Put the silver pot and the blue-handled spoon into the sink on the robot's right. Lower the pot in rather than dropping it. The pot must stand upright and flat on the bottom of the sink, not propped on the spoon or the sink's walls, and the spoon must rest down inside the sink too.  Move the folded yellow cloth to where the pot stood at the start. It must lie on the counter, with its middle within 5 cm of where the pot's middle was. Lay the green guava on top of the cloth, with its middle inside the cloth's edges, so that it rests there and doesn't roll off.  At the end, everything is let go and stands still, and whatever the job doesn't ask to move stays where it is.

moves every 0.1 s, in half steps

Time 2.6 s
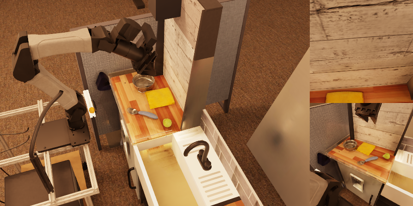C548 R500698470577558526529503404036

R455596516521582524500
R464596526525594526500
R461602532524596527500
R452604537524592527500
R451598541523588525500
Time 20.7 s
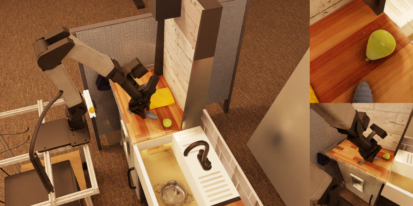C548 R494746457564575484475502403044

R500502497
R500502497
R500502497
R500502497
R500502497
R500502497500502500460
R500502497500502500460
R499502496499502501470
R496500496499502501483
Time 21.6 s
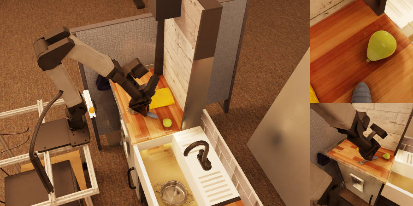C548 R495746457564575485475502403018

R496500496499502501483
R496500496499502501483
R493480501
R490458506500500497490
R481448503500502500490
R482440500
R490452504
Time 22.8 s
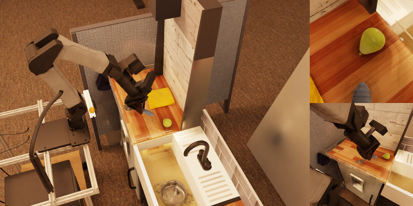C548 R490741456562577484474501403018

R508478506500502494490
R507484505
R503492500
hold
hold
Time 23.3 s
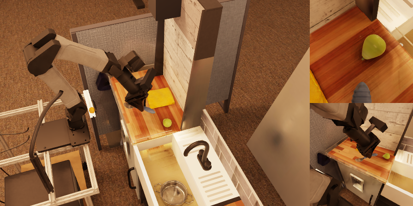C548 R491738457564575483473502404018

hold
hold
hold
R499486487500500503490
R497472473498500504490
R515464441
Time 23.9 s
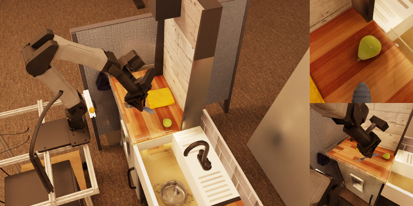C548 R491736454564575482472501404018

R531464414500494500490
R541482384499494501490
R548498373499492501490
R554500367501494499490
R559500365502496496490
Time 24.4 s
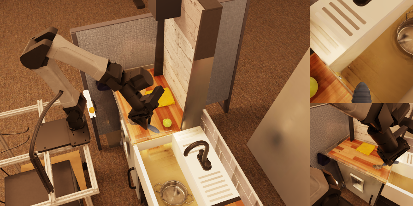C548 R496734426559577475460500408018

R562502362502504493490
R564504358499510490490
R584532381497506484490
R601558403493502480490
R591598457494498481490
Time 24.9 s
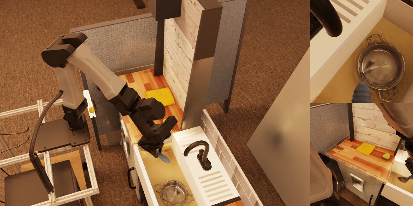C548 R507741400556576467449500414018

R571620496497496484490
R553610509497496484490
R537602512498496489490
R531580502498498489490
R529564496498500489490
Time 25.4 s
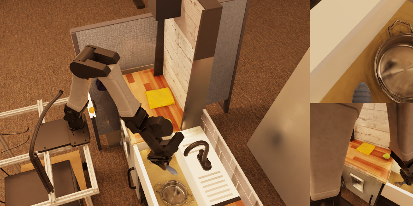C548 R514763402559575469452502412018

R511558501499500496490
R494558508503500503490
R490544509
R491530505
R494518502
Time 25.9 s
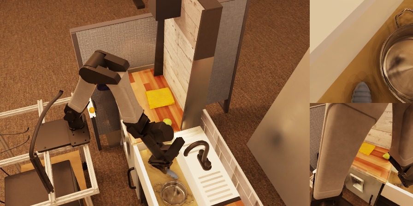C548 R514769403558576470452502412018

R496516501
R493516504
R493518504
R490516504
R490514504
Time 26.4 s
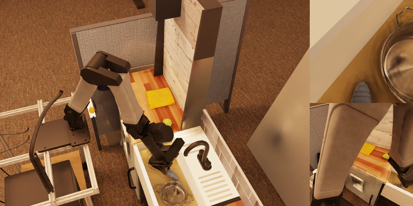C548 R514771403558576470452502412018

R494506502
hold
R500500500500498500517
R500498500500498500517
R500500500500498500517
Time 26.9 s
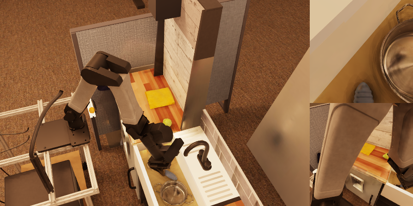C548 R514771403558575470452502412035

hold
hold
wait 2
R503470500
R507440499
R487402503502500509500
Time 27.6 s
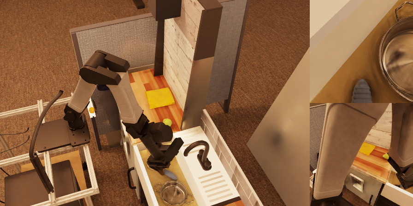C548 R512769403556577470452502412034

R474370507505500514500
R462344502505500512500
R446338497506500513500
R441366536505488514500
R446392575503478513500
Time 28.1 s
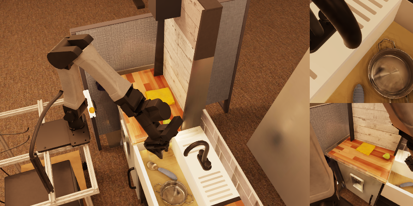C548 R510738404559576471453502412034

R457440626502458511500
R469472655501444510500
R468494667501442510500
R462506662501448513500
R467498660499450511500
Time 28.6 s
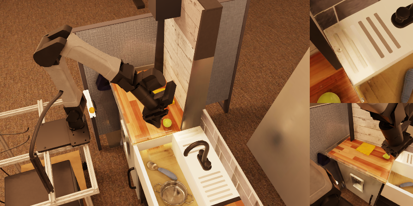C548 R508733437562578494489501401034

R477486659501452507500
R476490657501452507500
R476494657502452509500
R484500639501452507500
R489508627500452506500
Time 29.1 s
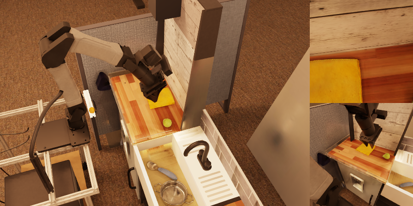C548 R503735472555581518528502404034

R493524586500472503500
R499536557500488500500
R508522527
R511510512502504496500
R508498503502504496500
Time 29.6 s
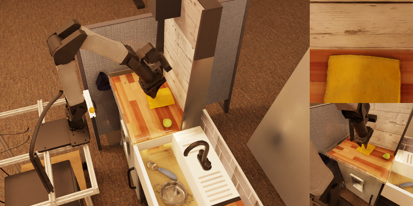C548 R501741482551583523538503408034

R507494502500504494500
R504496502
R503496500
hold
hold
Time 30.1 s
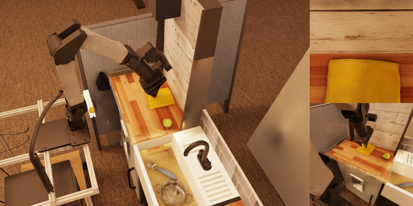C548 R502740482552582523537502407034

hold
hold
hold
hold
R507516502500500500518
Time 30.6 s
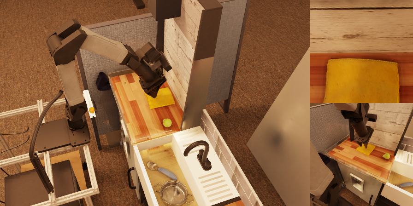C548 R502741482553582522536502407038

R514536504500500500518
R503548500500500500510
R486556493
R473536503
R471520518
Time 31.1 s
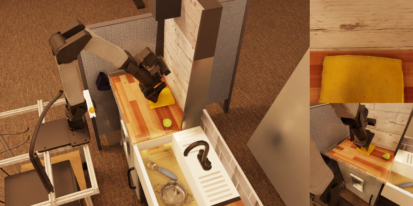C548 R502746483556580522536501407051

R448520535
R429520547499498508500
R416520550499500511500
R412520548498502513500
R432522526496506514500
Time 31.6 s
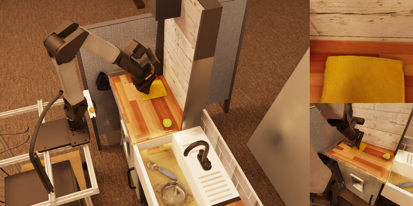C548 R492745496557578527540502408051

R435522520495508515500
R436522519493508514500
R444520509492506515500
R450520510492504515500
R457520503492504515500
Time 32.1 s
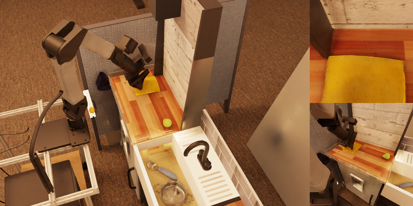C548 R485745502558577526537503407051

R463506501492502515500
R470492497492500515500
R479468492492500512500
R486446491494500511500
R490448498498500507500
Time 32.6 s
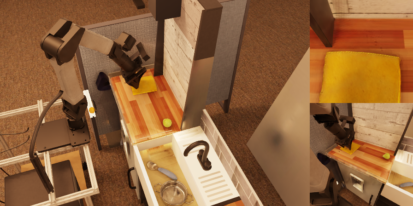C548 R482742501555581522536501407051

R496460504
R494482500
R492496497497498505500
R494494500
R497492503
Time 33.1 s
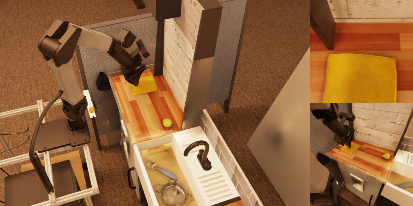C548 R481740501554581521536501407051

R498492504
R500492506
R500494506
R500496503
hold
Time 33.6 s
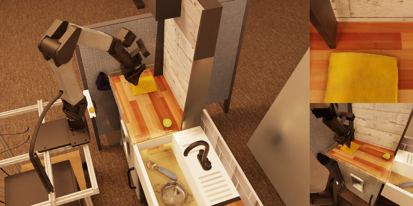C548 R481739501553582522536501407051

R501496501
R501496501
R501496501
hold
hold
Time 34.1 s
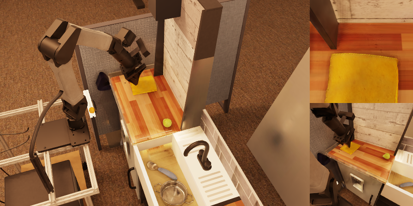C548 R481739502553582522536502407051

hold
hold
R515504471499512499515
R528508441497522497515
R550506405496538493508
R565508374495550488500
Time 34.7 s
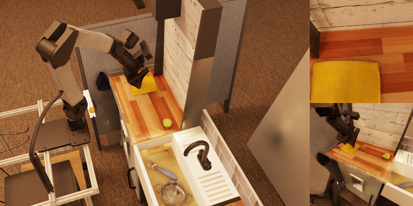C548 R486737494557580517526502403066

R574506357494556484500
R579502353494558481500
R584498356496558480500
R587498359496558480500
R585494366496554480500
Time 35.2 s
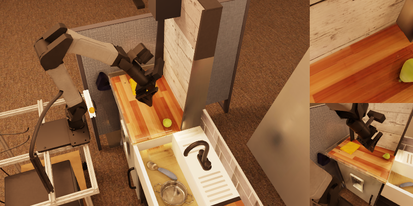C548 R501735467566575494490501401065

R583492371496552480500
R565500392497544487500
R552504411496536493500
R533504447496522496500
R520508472497512497500
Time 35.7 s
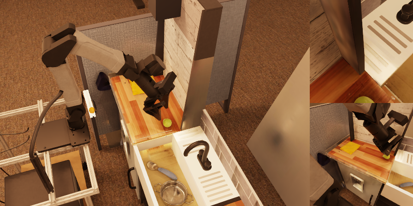C548 R511733446567570475463502407065

R511510485496506498500
R506510489497506500500
R506512489497506500500
R505512488497506500500
R505510490
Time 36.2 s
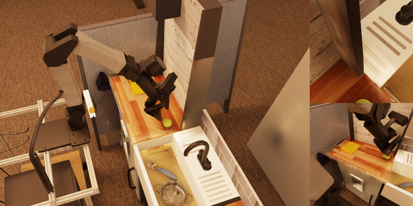C548 R512734445567570474462501407065

R503504492
R502502493
R499502496
hold
R497504500
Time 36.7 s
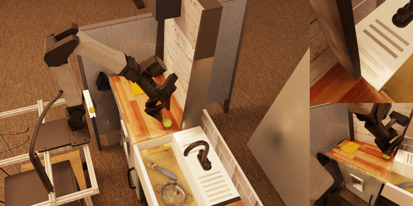C548 R513734444567569472460501408065

R497504500
R497504500
R497504500
R497504500
R497502500
R497504500
R496504501
R507518499500498500500
R519532497500498497500
R527546495500498494500
R533548495501496492500
R521540497500496497500
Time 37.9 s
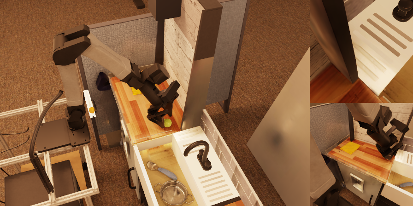C548 R515743442566569471458501409065

R511534498500496500500
R507516502
R503508503
R501502504
R501500504
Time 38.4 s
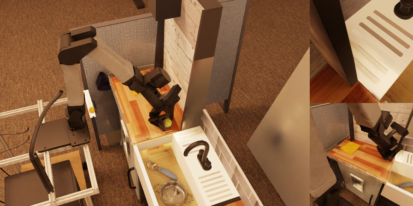C548 R516745441566569470458501409065

R500502506501494501500
R498502504500494503500
R498502504
hold
hold
